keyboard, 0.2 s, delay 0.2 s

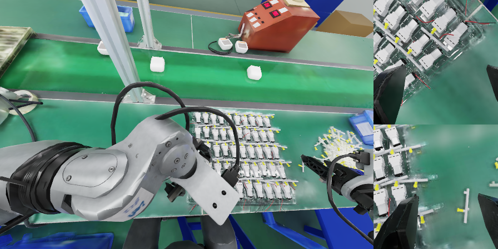R 402 315 52, 16 67 72, 97 1 -23, 60. L 40 288 12, 34 93 -14, -67 14 -73, 80. Camera 377, 6 89 45, 100 -7 0

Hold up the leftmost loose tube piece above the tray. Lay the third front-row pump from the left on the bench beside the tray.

R> d9 f11 s14 k1 e2 x8 L> d26 f9 s15 i3 e13 j4 x33
